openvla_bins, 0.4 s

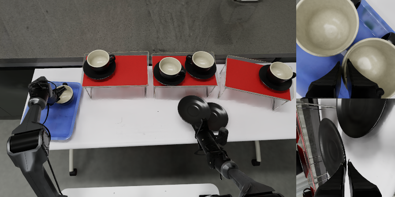R 225 123 905, -12 -45 89, 4 89 45, 4. L -461 9 973, -22 19 96, 74 -60 29, 8. Camera 936, 3 -48 -88

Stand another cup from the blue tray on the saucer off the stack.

88 127 127 129 113 102 0 128 128 128 128 128 128 0
